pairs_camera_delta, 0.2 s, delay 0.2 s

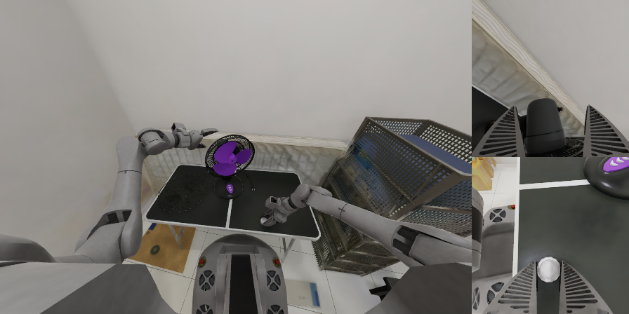R 171 378 799, -43 65 63, 21 -61 77, 41. L -149 -109 780, 47 -15 87, 63 -64 -44, 119. Base. Camera 811, 0 -78 -62

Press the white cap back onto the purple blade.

R: position x=+0 y=+0 z=+0 grip=-9 | L: position x=+14 y=+14 z=+27 rotation rx=-5.0 ry=+2.4 rz=-2.0 grip=+1 | base forward=+0 left=+0 turn_left=+0.0
